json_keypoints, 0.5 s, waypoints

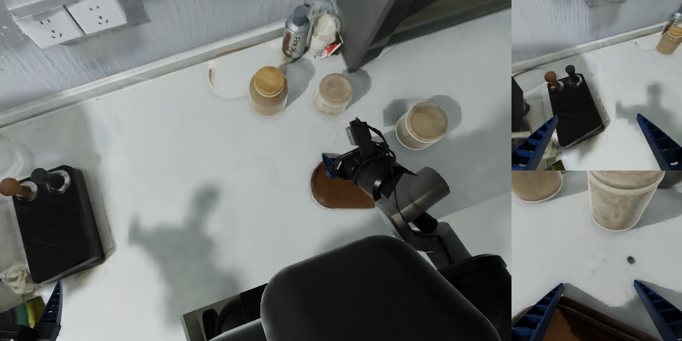R 330 -259 11, 63 5 -78, 8 -100 0, 92. L 246 414 262, 76 -31 -57, -38 -92 0, 101. Camera 172 30 919, 20 -7 -98, -34 -94 0
{"right": {"points": [255.0, -265.2, 104.5, 325.6, -203.4, 11.1, 334.8, -314.9, 11.3]}, "left": {"points": [155.0, 451.3, 330.1, 223.1, 357.6, 262.0, 269.1, 469.5, 261.5]}}

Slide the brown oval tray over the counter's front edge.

{"right": {"points": [193.3, -257.1, 103.9, 261.5, -193.1, 10.3, 274.6, -303.7, 10.5]}}
